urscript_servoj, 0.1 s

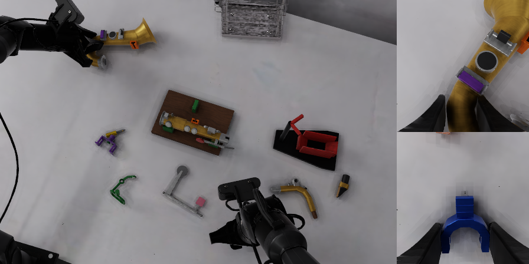R joints 37 106 -50 1 37 8, 221 -106 12, 0 0 -100, 53 -85 0, 40. L joints 21 138 -92 -66 45 104, 530 380 27, 57 -43 -70, -57 -82 4, 28. Camera 91 -45 899, 32 12 -94, 34 -94 0
servoj([0.6534, 1.8587, -0.8646, 0.0152, 0.6525, 0.1382]) # right
rq_move(150) # right
servoj([0.3666, 2.4012, -1.6144, -1.1459, 0.7810, 1.8085]) # left
rq_move(183) # left

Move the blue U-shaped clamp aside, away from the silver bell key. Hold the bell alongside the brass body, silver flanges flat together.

rq_move(255) # right
servoj([0.3666, 2.4009, -1.6133, -1.1474, 0.7805, 1.8113]) # left
rq_move(255) # left
